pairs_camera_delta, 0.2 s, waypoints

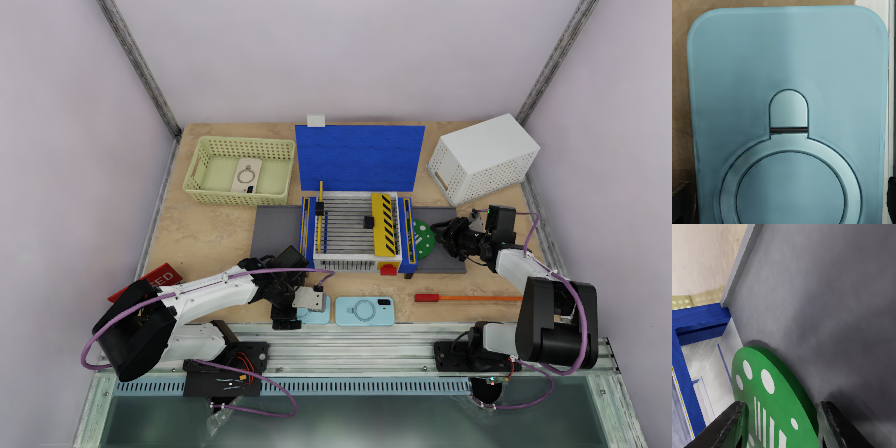R 272 22 990, -56 -20 80, 44 75 50, 31. L -94 218 953, 31 48 82, -4 87 -49, 86. Camera 949, -1 -50 -87

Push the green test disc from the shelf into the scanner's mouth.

R: position x=-14 y=+2 z=+3 rotation rx=-1.5 ry=+1.3 rz=+2.2 grip=+1 | L: position x=+0 y=+0 z=+0 rotation rx=-0.1 ry=+0.0 rz=+0.0 grip=-1
